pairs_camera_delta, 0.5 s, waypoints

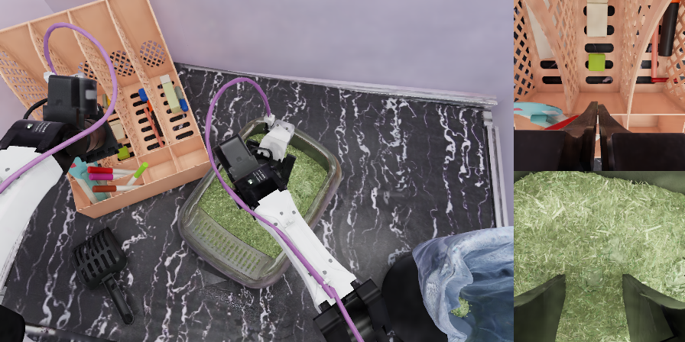R 27 9 787, 29 -28 92, 91 37 -18, 61. L -318 -52 711, -20 -17 96, 92 -36 13, 0. Camera 775, 0 -33 -94

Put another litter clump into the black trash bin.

R: position x=-3 y=-1 z=+4 rotation rx=+0.1 ry=-1.5 rz=+0.0 grip=+1 | L: position x=+0 y=+0 z=+0
